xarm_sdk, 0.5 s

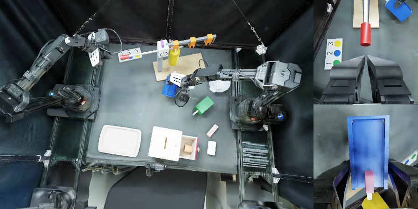R 122 -37 89, 9 49 -87, 3 87 49, 54. L 171 265 262, 18 -62 -76, -96 -28 0, 0. Camera -275 21 1054, 27 2 -96, 7 -100 0
right.set_servo_cartesian([121.7, -37.1, 89.3, 150.3, 4.0, 176.0])
right.set_gripper_position(706)
left.set_servo_cartesian([170.7, 265.5, 261.6, -179.9, -40.2, -73.9])
left.set_gripper_position(0)

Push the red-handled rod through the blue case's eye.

right.set_servo_cartesian([130.3, -57.0, 97.6, 145.3, 20.0, 191.1])
right.set_gripper_position(173)
